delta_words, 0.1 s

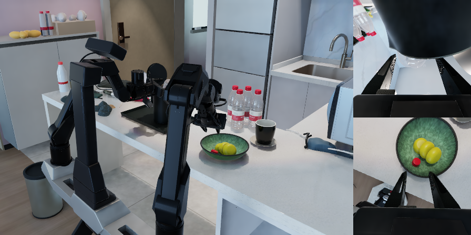R 135 499 1069, 23 79 57, 93 0 -37, 43. L -52 430 1462, 74 1 68, -64 -29 71, 81. Camera 644, 0 38 92, 100 0 0

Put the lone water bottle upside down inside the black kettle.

R right 0 open 1 L left 18 up 25 near 17 tipaway 0 open 1
